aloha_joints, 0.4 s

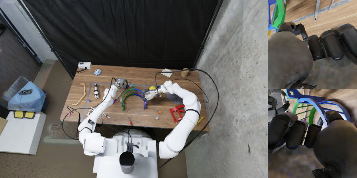R joints 44 -39 -140 -74 -85 2 -59, 559 -94 128, 66 42 -62, 48 -87 -7, 6, tips -65 -155 226, -65 -168 226, -31 -138 134, -12 -143 127, 7 -146 125. L joints 31 33 35 -103 38 25 -29, 639 83 152, 7 -35 -93, 99 17 1, 19, tips -50 156 218, -50 185 219, -18 147 127, 0 153 117, 17 159 112. Camera -125 -11 1378, 51 2 -86, 5 -100 1
[0.543, 0.570, 0.605, -1.791, 0.661, 0.437, -0.507, 0.20, -0.050, 0.156, 0.218, -0.050, 0.185, 0.219, -0.018, 0.147, 0.127, 0.000, 0.153, 0.117, 0.017, 0.159, 0.112, 0.773, -0.681, -2.438, -1.297, -1.484, 0.034, -1.035, 0.06, -0.065, -0.155, 0.226, -0.065, -0.168, 0.226, -0.031, -0.138, 0.134, -0.012, -0.143, 0.127, 0.007, -0.146, 0.125]

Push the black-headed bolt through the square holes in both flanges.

[0.534, 0.546, 0.622, -1.783, 0.676, 0.446, -0.506, 0.00, -0.050, 0.156, 0.218, -0.050, 0.185, 0.219, -0.018, 0.147, 0.127, 0.000, 0.153, 0.117, 0.017, 0.159, 0.112, 0.773, -0.681, -2.438, -1.297, -1.484, 0.034, -1.035, 0.00, -0.065, -0.155, 0.226, -0.065, -0.167, 0.226, -0.031, -0.138, 0.134, -0.012, -0.143, 0.127, 0.007, -0.146, 0.125]
